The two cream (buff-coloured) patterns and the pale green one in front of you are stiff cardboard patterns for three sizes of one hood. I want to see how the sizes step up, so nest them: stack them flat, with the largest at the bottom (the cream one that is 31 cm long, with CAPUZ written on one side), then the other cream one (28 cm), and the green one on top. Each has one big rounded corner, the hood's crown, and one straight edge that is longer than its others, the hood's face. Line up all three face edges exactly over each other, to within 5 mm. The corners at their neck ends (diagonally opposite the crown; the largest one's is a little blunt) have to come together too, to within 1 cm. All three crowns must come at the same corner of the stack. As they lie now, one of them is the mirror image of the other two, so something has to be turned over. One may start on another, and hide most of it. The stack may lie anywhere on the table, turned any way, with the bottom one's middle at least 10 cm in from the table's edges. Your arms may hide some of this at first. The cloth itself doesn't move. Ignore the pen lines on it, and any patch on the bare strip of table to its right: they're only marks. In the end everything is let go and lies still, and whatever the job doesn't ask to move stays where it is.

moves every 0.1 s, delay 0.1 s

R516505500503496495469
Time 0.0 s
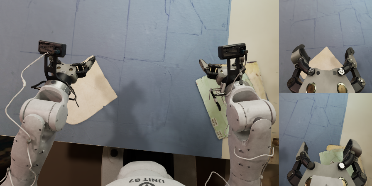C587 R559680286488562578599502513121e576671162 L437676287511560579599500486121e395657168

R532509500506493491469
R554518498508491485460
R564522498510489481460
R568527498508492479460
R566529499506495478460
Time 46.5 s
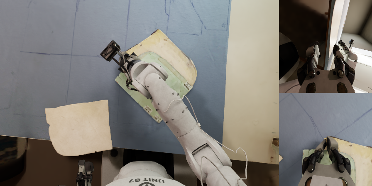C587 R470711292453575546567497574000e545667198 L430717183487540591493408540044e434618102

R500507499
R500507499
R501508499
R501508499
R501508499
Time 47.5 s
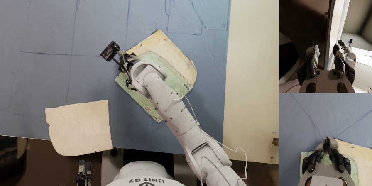C587 R469714293452575547567497574000e545667198 L430717183487540591493408540044e434618102

R501502499
R501502499
R502504498
R503505497
R506504495
R510504493
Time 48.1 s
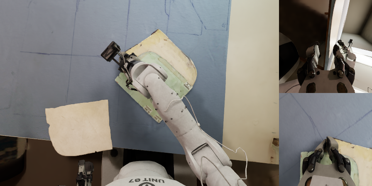C587 R469714292452574547567497574000e546668197 L430717183487540591493408540044e434618102

R514504490
R517504488
R519504486
R519504486
R518504486
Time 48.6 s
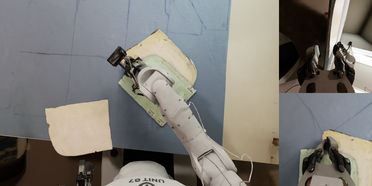C587 R475714287452574547567496574000e551670192 L430717183487540591493408540044e434618102

R518504486
R519504486
R519505486
R518504487
R518503487
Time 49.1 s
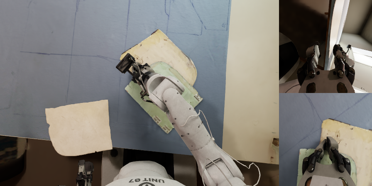C587 R483714281452574547567497574000e557672185 L430717183487540591493408540044e434618102

R518503487
R518503486
R518503486
R518503487
R518503487
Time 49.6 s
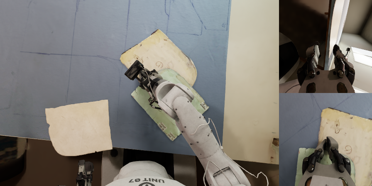C587 R491714275452574547567497574000e564673177 L430717183487540591493408540044e434618102

R518503487
R518503486
R518503486
R517503487
R516503488
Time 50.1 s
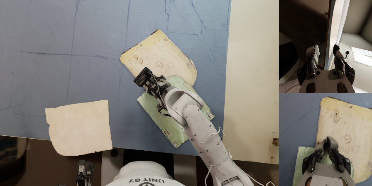C587 R498714269452574547567497574000e569673171 L430717183487540591493408540044e434618102

R512503491
R510503492
R509503493
R509503493
R508503494
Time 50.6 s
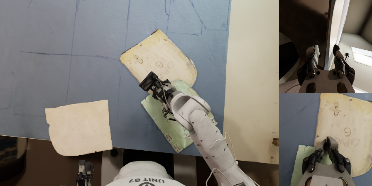C587 R503714265452574547567497574000e573672167 L430717183487540591493408540044e434618102

R507503495
R507503495
R507503495
R507503495
R505503496
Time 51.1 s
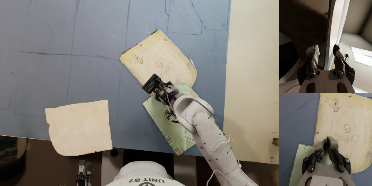C587 R505714264452574547567497574000e575672165 L430717183487540591493408540044e434618102

R503503497
R502503498
R502503498
R502503499
R502502499
R502502499
R502502499
R497500498
R493498498
R480497491
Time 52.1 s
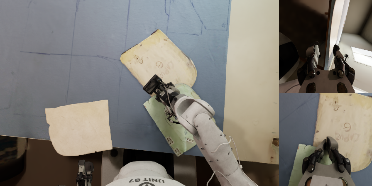C587 R506714263453574547567496574000e575672164 L430717183487540591493408540044e434618102

R468496485
R475496487
R477498486
R475500484
R477499485
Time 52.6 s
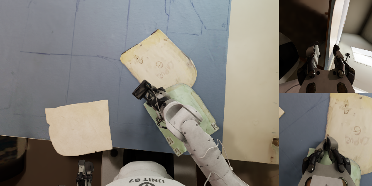C587 R496714257454575547568496574000e570672162 L430717183487540591493408540044e434618102

R488501490
R494501495
R497501493
R500501492
R506501491
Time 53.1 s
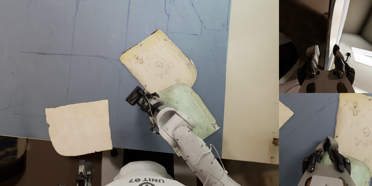C587 R491715253453574547567496574000e568672159 L430717183487540591493408540044e434618102

R510501489
R514501487
R516501486
R516501486
R516501486
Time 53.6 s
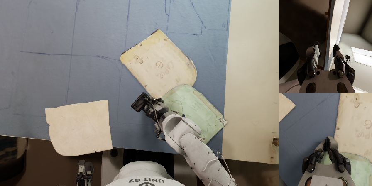C587 R497715246452574547567497574000e574670153 L430717183487540591493408540044e434618102

R517501486
R517501486
R517501486
R517501487
R518501488
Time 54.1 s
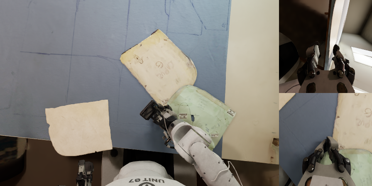C587 R504714240452574547567497574000e581666146 L430717183487540591493408540044e434618102

R519502488
R520503488
R520502488
R520502488
R520501489e520484493
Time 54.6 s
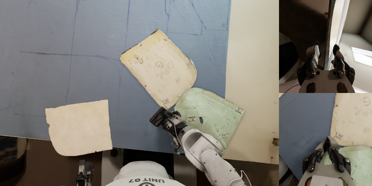C587 R513714234452574547567497574000e589659140 L430717183487540591493408540044e434618102

R519501489e520484493
R519501489
R519501489
R519501489
R519501490
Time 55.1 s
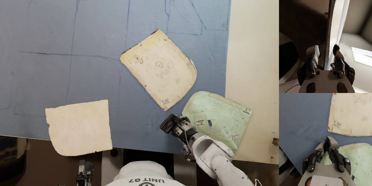C587 R521714229452574547567497574000e597652136 L430717183487540591493408540044e434618102

R517501491
R513501493
R509501494
R508501495
R505494498
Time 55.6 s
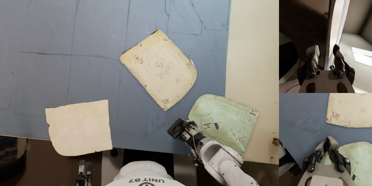C587 R527714225452574547567497574000e601646133 L430717183487540591493408540044e434618102

R502486501
R499487503
R499494503
R499498502
R499498502
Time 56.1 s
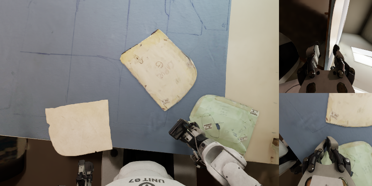C587 R528711225452575546567497574000e602644133 L430717183487540591493408540044e434618102

R499498502
R499498502
R499498502
R499499501
R500499501
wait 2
R503494515500503500500
R506487530500506500500
R521483545503513501500
R535484549504517502500
R552491542505521502500
R562496537506523503500
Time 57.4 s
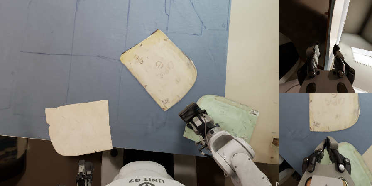C587 R538705241461572557580497559000e599649135 L430717183487540591493408540044e434618102

R567502526502525501500
R570504521499526499500
R569504516495527498500
R571505513492528498500
R559508512494522499500
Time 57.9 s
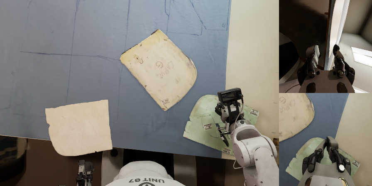C587 R573706252490573568598497518000e595650132 L430717183487540591493408540044e434618102

R549513511496516499500
R530516506498508500500
R516514503499503500500
R506509500
R502503500
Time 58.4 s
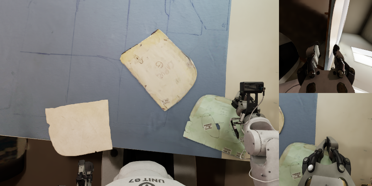C587 R590711255504576565600496498000e593654135 L430717183487540591493408540044e434618102

hold
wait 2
R499504500
R500508500
R500508499
R500506498
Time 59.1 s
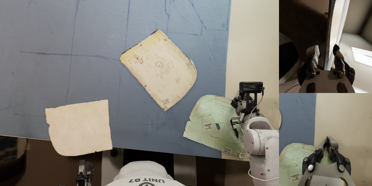C587 R590713255504576565600497499000e593654135 L430717183487540591493408540044e434618102

R500504494
R500503490
R500503483
R500501480
R501502477
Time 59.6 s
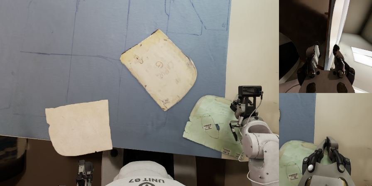C587 R590714251503576565600497499000e591652132 L430717183487540591493408540044e434618102

R501501476
R501501476
R500501476
R501502477
R501502479
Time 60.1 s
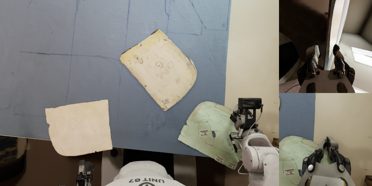C587 R589714241503576565600497499000e589646123 L430717183487540591493408540044e434618102

R501502484
R500502487
R500502488
R501502491
R501495496
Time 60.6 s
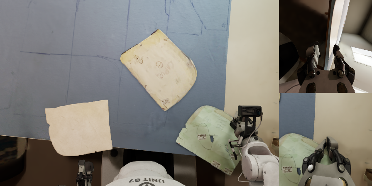C587 R589714235503576565600497499000e587642118 L430717183487540591493408540044e434618102

R501488499
R500490500
R501496499
R501500498
hold
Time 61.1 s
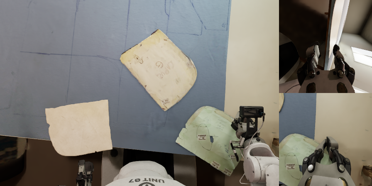C587 R589711234503576565600497499000e587641117 L430717183487540591493408540044e433618102

R501501498
R501501498
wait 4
L502500511499507500500
L504500521498514500500
L502498533499516500496
L501498537499515500500
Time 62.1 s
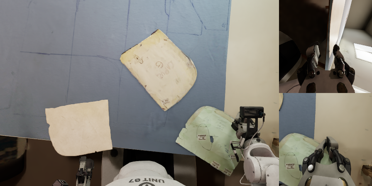C587 R589711234504576565600497499000e587640117 L432718188498543590498410543044e429618103

L501497530500509500476
L500497520501503501478
L501489509504500500477
L500479505507500500488
L499476502508500500489
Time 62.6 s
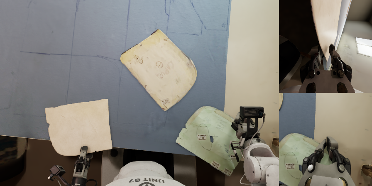C587 R589711234504576565600497499000e587640117 L433715198508540591503408540015e422620104

L499476503509500500494
L500476504509500499491
L500477504508499499495
R496492505501499499500 L501474504504500501500
R492484510 L501470503501501503500
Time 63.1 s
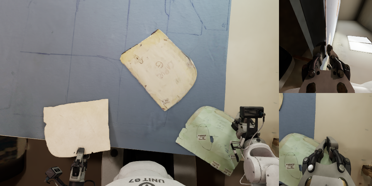C587 R589711234504576565600496499000e587640117 L433703200508526596502404526002e423617103

R482479513505494497514 L503467514501506512500
R475478514509489495508 L506468523502510520500
R467484508511485493512 L506471535505512527499
R464488504513483492506 L508477541506515532499
R462491502513483492513 L508478546508516534499
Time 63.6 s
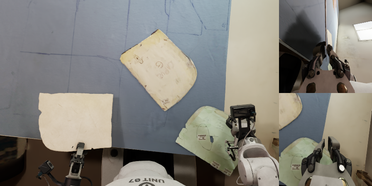C587 R577701240499565576597483516013e589639117 L438689211518527595543411517002e427613101

R463491502513483492510 L508477546509516534499
R462491502514484492514 L509477546510515533499
R463492502514485491509 L510478546511516533499e497532511
R463492502514485491514 L511478546512516533499e490536515
R463490503515485492510 L510477546513516533499
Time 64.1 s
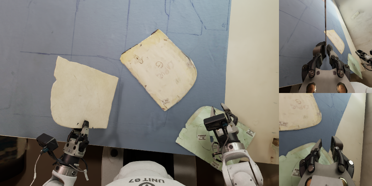C587 R561695242487547587586462533031e592637117 L444682230530525592584448487002e427624105

R464489504514486492512 L512479544514516532499
R465489505513486492507 L513482543514516532499
R467487508511486491505 L515490538511515533499
R469486510508485490500 L516494535510514534499
R470485511506485490500 L517497533510514533499
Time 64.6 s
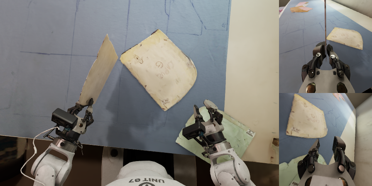C587 R543689246469531590566439544045e596641124 L451678251540528587588515454002e414642120

R470482512507485490500 L518498532510515533499
R470482512507485490500 L517500532510516533499
R470482512508485491500 L518500531511517533499
R470482512508485491500 L518501532511518532499
R470482511508485491500 L518502531511518532499
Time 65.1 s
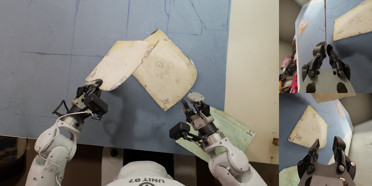C587 R528682251451529582541424551045e602646135 L458680266545538581546568443002e400651142

R471481512509486491500 L517501532511519532499
R471482512510486491500 L518501531511520531499e471498562
R470486515509488493500 L514500527510517526499e477494553
R470491518507490495500 L511501521508514521499
R477496517504494498500 L507500512505508511499
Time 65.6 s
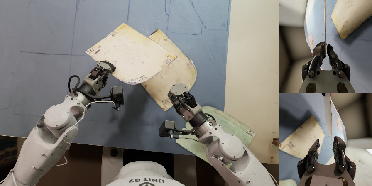C587 R515676256439527575519414547045e604652147 L464681279548545575494587451002e390652165

R483499515502497499500 L503499506502503504499
R491501508 L502500502
R496499504
hold
hold
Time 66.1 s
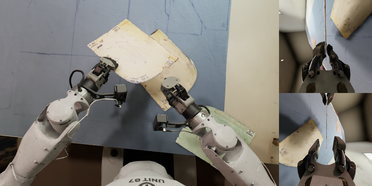C587 R510675261437526573516412546045e600658155 L466681281548546574485588455002e389651170

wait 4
R494504509
R488507518500501501500
R482507524500501501490
R479508524500500501490
R483504518500500500473
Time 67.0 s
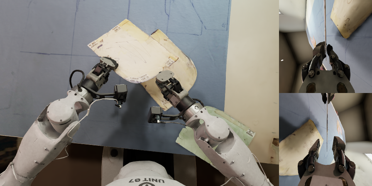C587 R504679269437526573517413546037e594663160 L466681282548546574485588455002e389652170

R489502511500500500479
R495500505501500500472
R499500502500500500482
R500499500500500501493
hold
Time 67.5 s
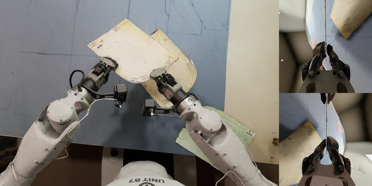C587 R501680272437527573516413546002e590666164 L466681281548547574485588454002e389652170

hold
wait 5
L499500500500500500524
L499500500500500500524
L500500500500500500518
hold
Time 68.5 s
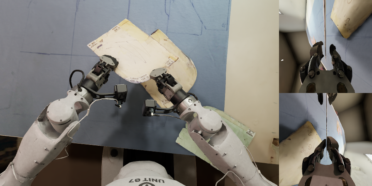C587 R501679272437526573517413546002e590666164 L466680282548546574486588455024e388651170

hold
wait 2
L493494489500500500509
L486487478500500500509
R501500500497501503499 L484483474499499499514
R502500499495502507499 L485484475498498497509
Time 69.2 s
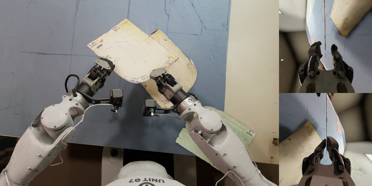C587 R501679272437526573518413546002e590666163 L462677276549546574486588454033e386649166

R506499499488505516499 L496492490496496493500
R509498498483507524499 L506502504493494491495
R511498498480508527499 L513506514492493489485
R512499497479508528499 L516507518492493488487
R512499498478507529499 L517508519492493487484
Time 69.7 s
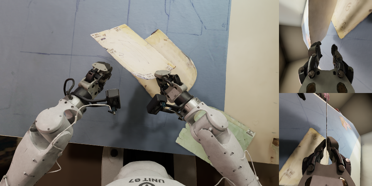C587 R505678271435521573551440562002e585667157 L463677275549548573503583444030e389651163

R512499498478507529500 L517508519491493487489
R513499498478507529499 L516508519491492488486
R512499498478506529499 L516507520492492488491e524515518
R513502498477505528499 L518508519491492488491e522512519
R513504498476505527500 L517509519491493489500
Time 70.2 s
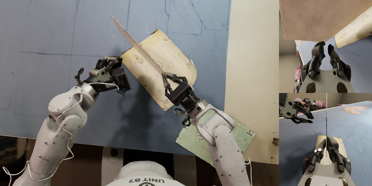C587 R511677270433513573574502567002e576668148 L472682283549550572528569433008e404661170

R513509497475504526499 L519508519491493489494
R512512496474503525499 L517509519490492489500
R512516496472503523499 L518508519490492489500
R512516496472503522499 L518508520491492490500
R512516496472504523499 L518508520491492490500e526504521
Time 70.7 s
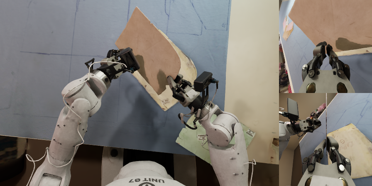C587 R517682268431515571562563547002e571668145 L481687291549553569549549428000e419667178

R512516496471504523499 L518509520490492490500e525502521
R512517495471504522499 L518509520490493491500
R512516496472505521499 L519508519490492491500
R511516496474505520499 L516510518491492491500
R510517496476504519499 L516511517492493492500
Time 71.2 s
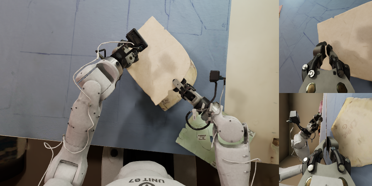C587 R522691265429520567529596502002e568668144 L491692300548558566565526429000e432667186

R507520498484503512499 L509517512494495495500
R505520500492502506499 L506520507497498497500
R502516501496501503499 L502518502
R501511501 L501513500
R499504502 L501506500
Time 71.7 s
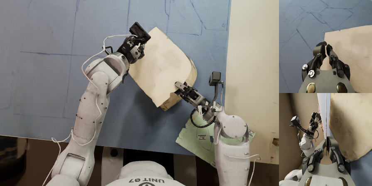C587 R525700264428522566513597482002e566669145 L494700304548559564571516431000e437667190

L500503500
hold
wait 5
R507504500501499500499 L500502500
R515507501501499501499 L500505500
R513510501 L500507499
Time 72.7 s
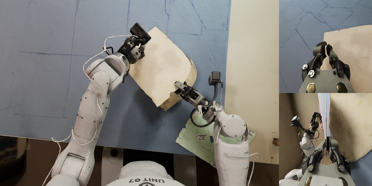C587 R525701264427520565512598483002e566669146 L494701304549559564571516431000e437667190

R506510501 L500507499
R501508499 L500507499
R500506499 L500508499
R500504500 L500508499
R500503500 L500508499
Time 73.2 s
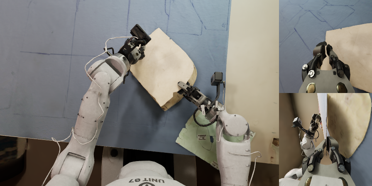C587 R528705264427520565512598483002e567669147 L495704304549559564571517431000e437667190

R500504499496499494514 L500507499
R500506498492499488511 L500507499
R501504499491499486515 L500507499
R500505499490499486508 L500508499
R500506500490499486513 L501508499
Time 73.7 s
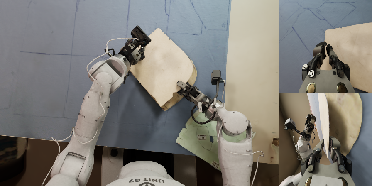C587 R528709264432543560529590468018e570669148 L495708304549559564571517431000e436667190

R499504501491499486510 L500508499
R499505501491499486514 L500507499
R498505502491499486509 L500507499
R498501502495499492506 L500504499
R498497501
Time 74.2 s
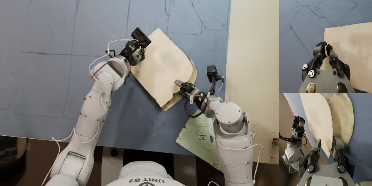C587 R528712264443564551546576455034e573670153 L495711304548559564571517431000e436667190

hold
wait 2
L500505500
R500500499 L500510500
L500512500
L500509500
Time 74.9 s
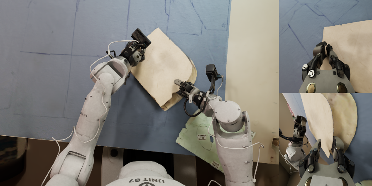C587 R528711264443565550547576455035e574670154 L495713304549559564571516431000e436667190

L500505500
L499504499
R505501495 L499504499
R511500491 L499505499
R518500486 L499505499
